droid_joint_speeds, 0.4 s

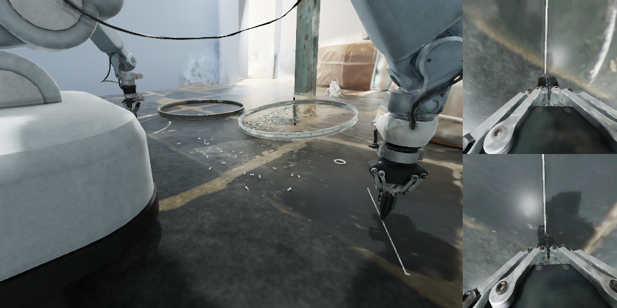R joints -44 38 -13 58 11 -41 -44, 368 -507 40, 0 0 -100, 55 -84 0, 1. L joints 35 -21 48 -55 -113 38 -7, 263 618 40, 0 1 -100, 50 -86 -1, 1. Camera -118 -621 338, 59 72 -37, 77 -64 -1

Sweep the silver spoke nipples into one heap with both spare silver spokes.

[0.86, -0.24, -1.72, 0.24, 1.99, 0.00, 1.15, 1.00, -0.20, -0.02, 0.22, -0.36, -0.02, -0.10, -0.27, 1.00]
